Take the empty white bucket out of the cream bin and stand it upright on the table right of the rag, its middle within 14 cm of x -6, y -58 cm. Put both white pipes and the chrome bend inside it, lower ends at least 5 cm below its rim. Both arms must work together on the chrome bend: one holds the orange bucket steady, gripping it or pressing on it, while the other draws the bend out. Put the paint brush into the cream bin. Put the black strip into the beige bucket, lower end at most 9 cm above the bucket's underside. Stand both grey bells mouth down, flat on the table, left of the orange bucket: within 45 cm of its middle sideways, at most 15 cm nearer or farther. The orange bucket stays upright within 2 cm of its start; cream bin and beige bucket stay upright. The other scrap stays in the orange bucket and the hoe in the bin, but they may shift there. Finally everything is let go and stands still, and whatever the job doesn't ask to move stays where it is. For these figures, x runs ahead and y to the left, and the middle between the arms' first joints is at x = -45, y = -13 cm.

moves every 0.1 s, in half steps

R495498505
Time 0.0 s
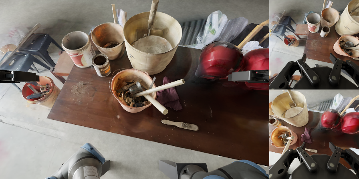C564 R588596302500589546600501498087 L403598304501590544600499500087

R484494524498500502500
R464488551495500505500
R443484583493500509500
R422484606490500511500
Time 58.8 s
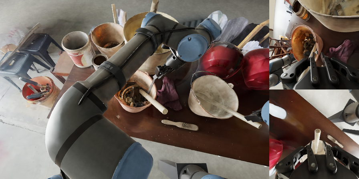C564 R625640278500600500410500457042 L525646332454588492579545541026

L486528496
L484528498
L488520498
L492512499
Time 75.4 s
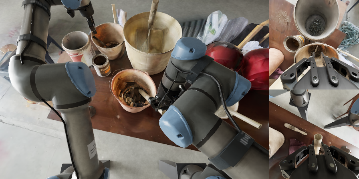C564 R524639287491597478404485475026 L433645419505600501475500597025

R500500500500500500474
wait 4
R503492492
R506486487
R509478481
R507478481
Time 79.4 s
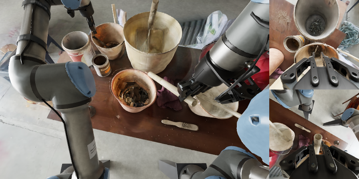C564 R540602286485598489406483471026 L433645419505600501475500597026

R575514539509494495490
R601518543509492493490
R623522544509490491490
R644524541510488487490
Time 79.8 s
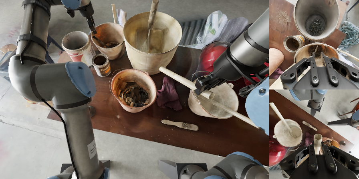C564 R559605294490599494407489465026 L433645419505600501475500597026

R661524534508486485490
R673524521507484483490
R679522506504484484490
R677522492502486484490
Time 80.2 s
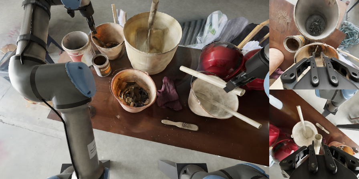C564 R590609297501600498410500456026 L433645419505600501475500597026

R673520477498486484490
R663518465496486483490
R648516455494488485490
R626514452494490489490
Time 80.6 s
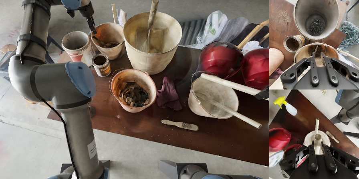C564 R619612291511599496414507449026 L433645419505600501475500597026

R602512452493492491490
R576508463493494493490
R546506474495496495490
R522502489
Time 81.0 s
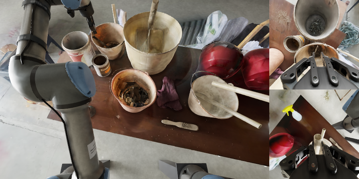C564 R631613285515599493417509446026 L433645419505600501475500597026

R507502497
hold
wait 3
R512556514492498501490
R534662529478496501490
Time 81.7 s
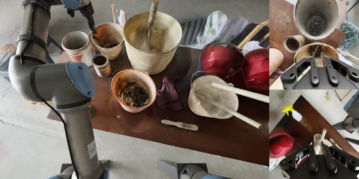C564 R633619286515598490417507444026 L433645419505600501475500597026

R540706528471494502490
R527636512480496501490
R508540501494498501490
hold
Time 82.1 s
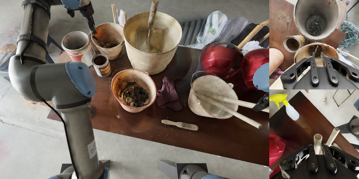C564 R638641288515597480418500442026 L433645419505600501475500597026

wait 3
R498506502
R495512505
R493518507
R493520509
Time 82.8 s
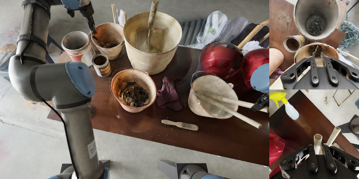C564 R637643289514597480418500442026 L433645419505600501475500597026

R493520509
R495518509
R495516507
R495514505
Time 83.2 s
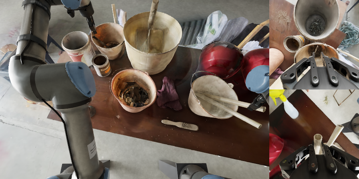C564 R636646290514597480418500442026 L433645419505600501475500597026

R495508503500500500520
R498504502500500500520
R500502500500500500520
R500502500500500500514
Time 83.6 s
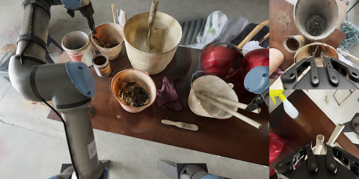C564 R636646291514597480418500442045 L433645419505600501475500597026

hold
hold
hold
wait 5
R497488504
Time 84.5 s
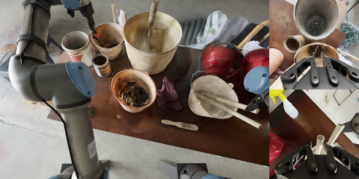C564 R636646290514597480418500442045 L433645419505600501475500597026

R497476506
R495466507
R495466507
R495466507
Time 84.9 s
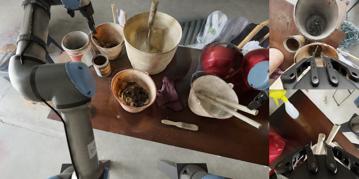C564 R635641292514597480418500442045 L433645419505600501475500597026

R495466507
R497476506
R497488504
hold
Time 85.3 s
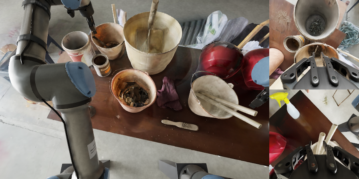C564 R635638292514597480418500442045 L434645419505600501475500597026

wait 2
L509496495500504500500
L531488478500514500500
L567476455500532502500
L602462428499550504500
L625456403499564506500
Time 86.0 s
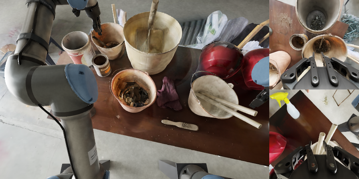C564 R635638292514597480418500442045 L447641410503600500497500600026

L638454375499574506500
L643456349499582506500
L641460327499588506500
L631468311499590506500
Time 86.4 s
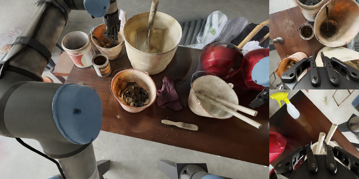C564 R635638292514597480418500442045 L469634387500600498541502591026

L616478301497590506500
L596488300497586506500
L575496307497580506500
L554504324497572506500
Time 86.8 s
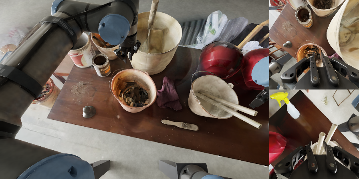C564 R635638292514597480418500442045 L489632346494600498586506551026

L538508352497560506500
L525510386497546504500
L514506429500528502500
L505502468500512500500
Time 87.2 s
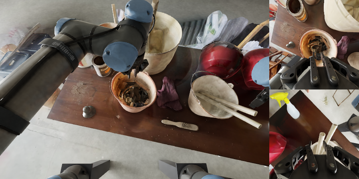C564 R635638292514597480418500442045 L493633327492600498596508527026

L501500492
hold
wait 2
L505532497500506502500
L511608481499520508500
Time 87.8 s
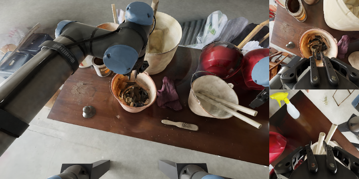C564 R635638292514597480418500442045 L494637327491600499597509524026

L514672462496532514500
L511662455496528514500
L504586474497514508500
L501524492
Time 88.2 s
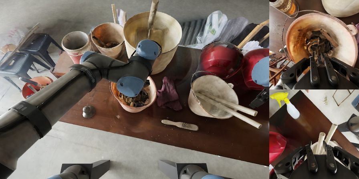C564 R635638292514597480418500442045 L496660321485599499598515510026

hold
hold
hold
L498512502500506500500
L498522500500514502500
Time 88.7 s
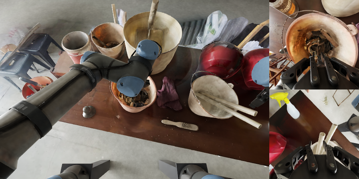C564 R635638292514597480418500442045 L496661321485599499598516508026

L496530499500516502500
L496530499500514502500
L494530499500510502500
L494530499500510502500
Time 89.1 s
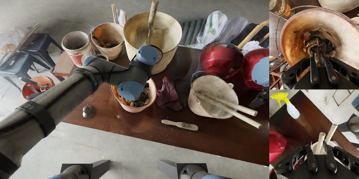C564 R635638292514597480418500442045 L495666321483599500599517500026

L494530499
L494530499
L494530499
L494530499
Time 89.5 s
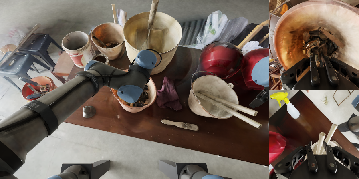C564 R635638292514597480418500442045 L494671321483599501599517498026

L496524499
L496516499
L498508500500500500474
L498504500500500500474
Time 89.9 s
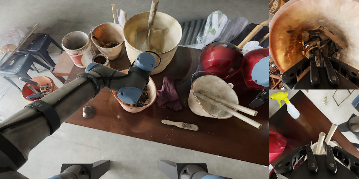C564 R635638292514597480418500442045 L494673321483599501599517498016

L498502500500500500476
L498502500500500500492
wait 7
L504492499
L510484499
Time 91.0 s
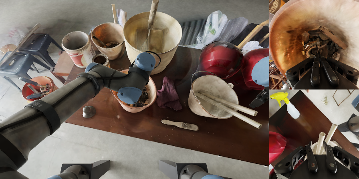C564 R635638292514597480418500442045 L494673321483599501599517498002

L514474498
L516472500
L512470500
L512470502
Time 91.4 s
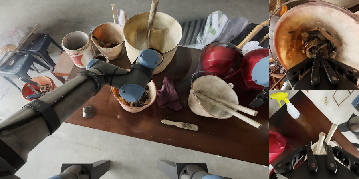C564 R635638292514597480418500442045 L496668320483599500599517498002

L506468501
L504468501
L502468498
L502468500
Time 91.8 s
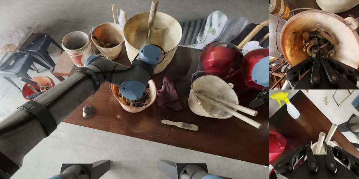C564 R635638292514597480418500442045 L497663320483599500599517498002

L502468500
L500468500
L500480500
L500490500
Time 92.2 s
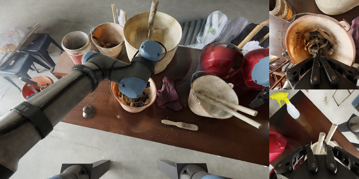C564 R635638292514597480418500442045 L497659320483599500599517498002

hold
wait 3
L491486507502502500497
L464456523508510499497
L425416542518518499497
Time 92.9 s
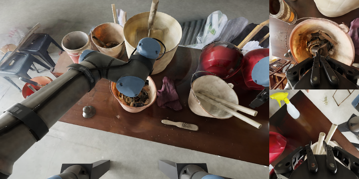C564 R635638292514597480418500442045 L495656322483599502599517496002

L390380551526524502497
L368362547531528507497
L359356536533528511497
L364366520531526513497
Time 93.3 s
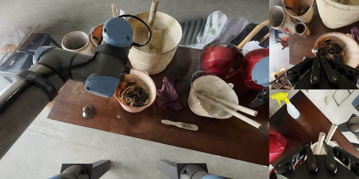C564 R635638292514597480418500442045 L470629331482595526596523482002

L386390508524520514497
L425430501514512512497
L466470499507504507497
L492496499
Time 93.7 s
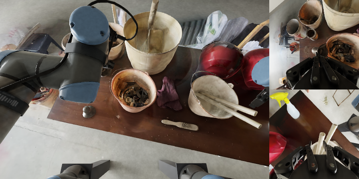C564 R635638292514597480418500442045 L457617331479591536593530478002

hold
hold
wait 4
L490528511496504501497
L463600535487510506497
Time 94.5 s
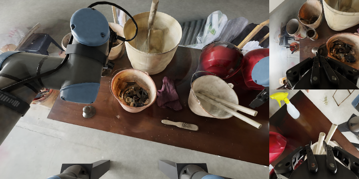C564 R635638292514597480418500442045 L456620333479591535592531476002

L424694552476516513497
L393762543467522515497
L381776513466524513497
L393740486468524510497
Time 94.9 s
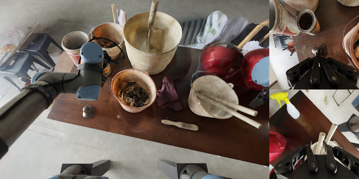C564 R635638292514597480418500442045 L438664338474594521585532458002

L427662477479516505497
L466574485490508503497
L493518495
hold
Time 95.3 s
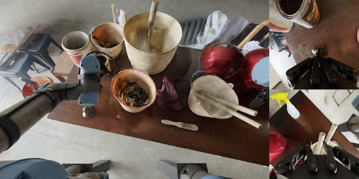C564 R635638292514597480418500442045 L431679336474595515582531452002

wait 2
L500508502
L500514502
L500520502
L498520498
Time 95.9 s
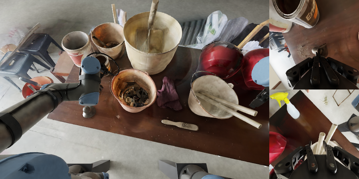C564 R635638292514597480418500442045 L431681336474595515582531452002

L498518498
L500514498
L500508500500500500527
L500504500500500500527
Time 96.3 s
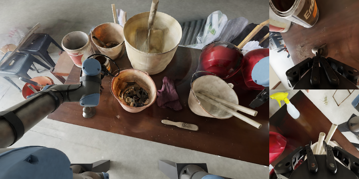C564 R635638292514597480418500442045 L431683336474595515582531452009

L500502500500500500526
L500502498500500500514
hold
hold
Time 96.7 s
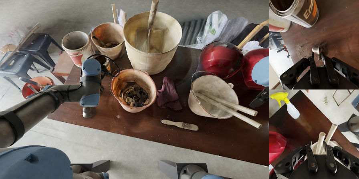C564 R635638292514597480418500442045 L431684336474595515582531452029

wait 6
L502488498500500500510
L507476497500500500510
L509468495500500500519
L508468497500500500510
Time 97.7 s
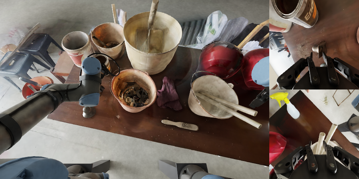C564 R635638292514597480418500442045 L432680335474595515582531452045

L508468497500500500519
L508468497500500500510
L504480499500500500509
L502490500
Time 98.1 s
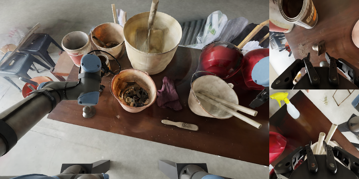C564 R635638292514597480418500442045 L434675334474595515582531452059

hold
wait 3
L498502500498494498500
L496504499494482489500
L494508499489464480500
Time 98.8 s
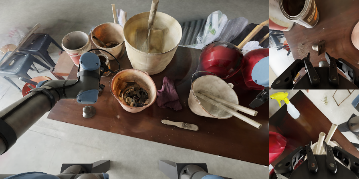C564 R635638292514597480418500442045 L433675334476596511586526457059

L494506499482448471500
L495502495477434466500
L495492493473428464500
L495484491470426467500
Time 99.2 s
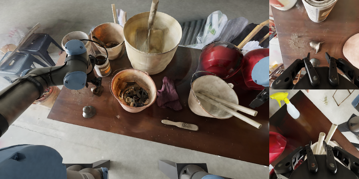C564 R635638292514597480418500442045 L432675333496600491600503493059

L497476493472432472500
L497476495477444478500
L499482496484464486500
L498492498493484495500
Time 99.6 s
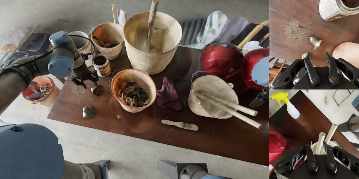C564 R635638292514597480418500442045 L432671332514597480596492525059

hold
hold
hold
hold
L497512504493490495500
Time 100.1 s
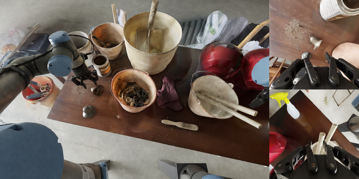C564 R635638292514597480418500442045 L432671332514597479596492527059

L488532512478464483500
L472556524458430470500
L456568536441404459500
L447566545433396458500
